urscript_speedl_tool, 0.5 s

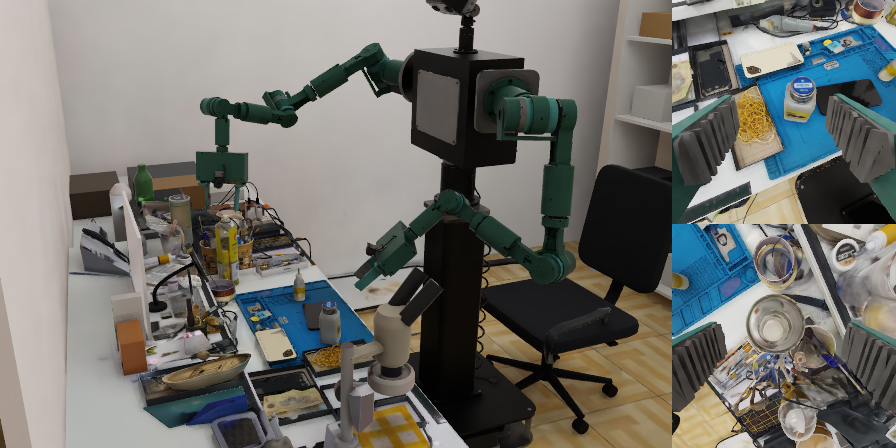R -347 656 1960, -3 99 -17, -99 0 15, 80. L 63 717 1562, -71 71 1, 1 0 100, 60. Camera 915, 0 34 94, 100 0 0

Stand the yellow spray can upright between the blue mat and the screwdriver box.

speedl(in_tool([-0.001, -0.014, 0.063, 0.00, 0.00, 0.00]), a=5) # right
rq_move(0) # right
speedl(in_tool([0.000, 0.000, 0.000, 0.00, 0.00, 0.00]), a=5) # left
rq_move(63) # left
